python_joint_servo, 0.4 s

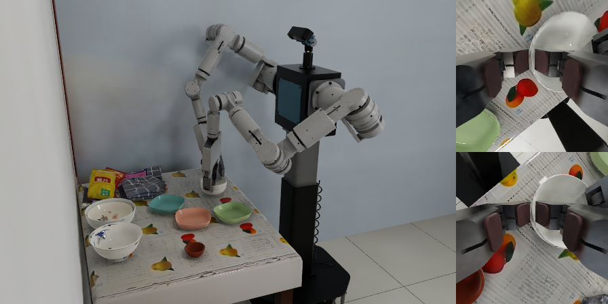R joints 29 97 97 83 -144 -46 24, 378 -119 45, -13 45 -88, 72 66 23, 15. L joints -140 -104 153 -84 -47 102 -43, 452 -35 43, -2 -24 -97, -61 -76 20, 15. Camera 993 1673 881, -32 -88 -34, -94 35 0
right.servo_j([0.508, 1.685, 1.691, 1.441, -2.517, -0.803, 0.417])
right.gripper.move(0.015)
left.servo_j([-2.441, -1.819, 2.668, -1.465, -0.818, 1.772, -0.744])
left.gripper.move(0.015)

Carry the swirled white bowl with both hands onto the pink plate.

right.servo_j([0.542, 1.688, 1.691, 1.442, -2.524, -0.831, 0.438])
right.gripper.move(0.014)
left.servo_j([-2.457, -1.839, 2.641, -1.465, -0.821, 1.806, -0.746])
